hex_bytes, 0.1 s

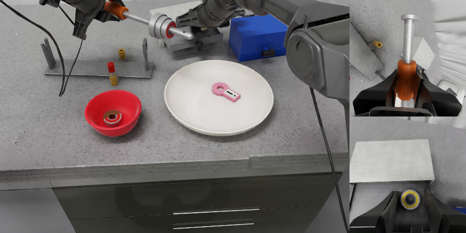R 56 419 713, -22 73 65, 95 1 32, 43. L -131 333 629, 41 70 58, 41 -71 58, 24. Camera 480, -2 72 69, 100 2 0

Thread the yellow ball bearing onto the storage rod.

8018087FC80480381CA16800800800800800800FFF
